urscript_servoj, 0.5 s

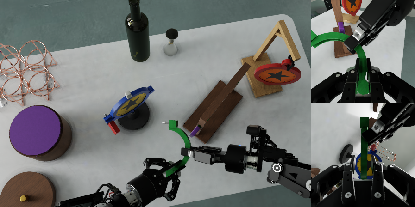R joints 28 -37 20 85 -70 14 26, 320 -74 127, 34 89 -31, -21 40 89, 35. L joints -42 23 4 -100 -53 -5 -16, 281 -45 118, 39 -82 -41, -90 -44 2, 15. Camera 202 34 1011, 29 -4 -96, -14 -99 0
servoj([0.4849, -0.6535, 0.3519, 1.4780, -1.2300, 0.2490, 0.4561]) # right
rq_move(152) # right
servoj([-0.7289, 0.4041, 0.0620, -1.7539, -0.9218, -0.0890, -0.2763]) # left
rq_move(210) # left

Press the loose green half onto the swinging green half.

servoj([0.4725, -0.6660, 0.3498, 1.5049, -1.2310, 0.2385, 0.4433]) # right
rq_move(150) # right
servoj([-0.7193, 0.4220, 0.0724, -1.7716, -0.9157, -0.0813, -0.2902]) # left
rq_move(255) # left
